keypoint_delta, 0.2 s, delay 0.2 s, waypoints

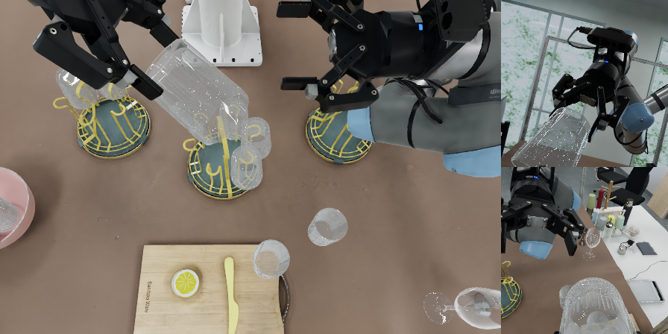R -71 274 234, 68 69 -26, -25 -12 -96, 67. L 50 273 273, -100 0 -6, -5 -24 97, 88. Camera 815, 6 91 41, 100 -7 0

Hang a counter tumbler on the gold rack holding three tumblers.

R501497501488497461508506538 L500501500499499500499499500
